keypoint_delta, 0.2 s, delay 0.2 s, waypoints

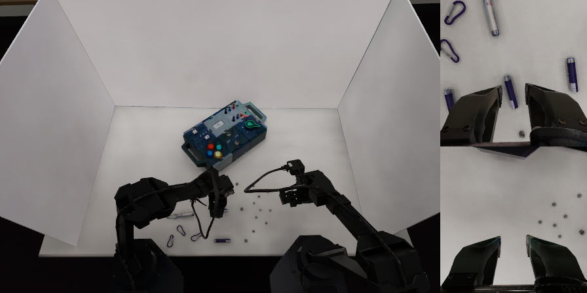R 255 926 321, 0 100 0, -98 0 -19, 31. L -45 1008 343, -21 98 3, 14 0 99, 29. Camera 1078, -2 86 51, 100 2 0

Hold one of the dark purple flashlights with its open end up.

R500500501494500497503500499 L528512498478496493497499502
